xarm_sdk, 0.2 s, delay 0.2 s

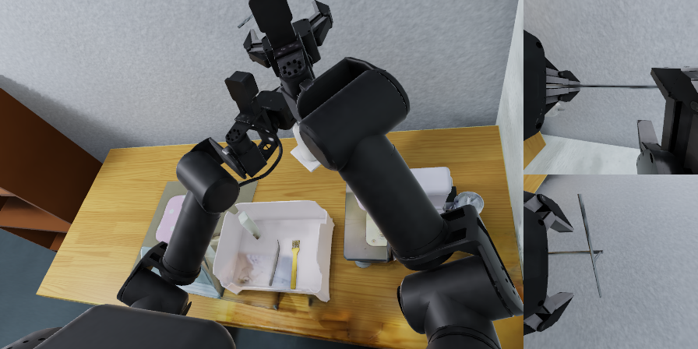R 648 38 471, 93 36 -3, 36 -93 0, 107. L 650 55 326, 94 -33 -8, -33 -94 0, 7. Camera 107 -211 823, 47 45 -76, 23 -89 -39
right.set_servo_cartesian([647.9, 38.4, 470.5, -173.1, -88.2, 14.2])
right.set_gripper_position(850)
left.set_servo_cartesian([650.1, 55.1, 326.0, 179.4, -85.1, -18.8])
left.set_gripper_position(55)

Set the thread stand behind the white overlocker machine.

right.set_servo_cartesian([647.8, 38.3, 470.6, -174.9, -88.2, 16.0])
left.set_servo_cartesian([650.7, 40.4, 326.3, 177.5, -85.8, -17.5])
left.set_gripper_position(0)
